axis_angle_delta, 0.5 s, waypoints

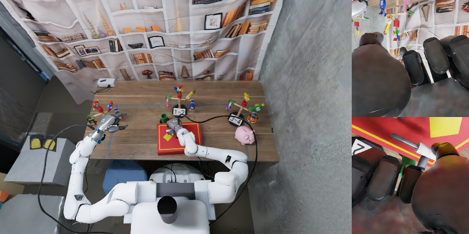R 471 48 127, -1 23 -97, -100 -2 1, 13, tips -34 -153 231, -33 -173 230, -9 -140 134, 11 -142 126, 27 -153 114. L 449 299 329, 26 -77 -58, 92 2 39, 39, tips -42 145 229, -42 194 229, -13 148 138, 9 151 137, 24 157 120. Camera -110 -33 1416, 47 2 -88, 0 -100 -2

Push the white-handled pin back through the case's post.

right position: -2.8 0.9 -1.1; rotation: 0.93 -0.08 -0.36 2.7; gripper: 0.0; thumb: 0.0 0.0 0.0
left position: 0.0 0.0 0.0; gripper: 3.8; thumb: 0.0 0.0 0.0; index: 0.0 0.0 0.0
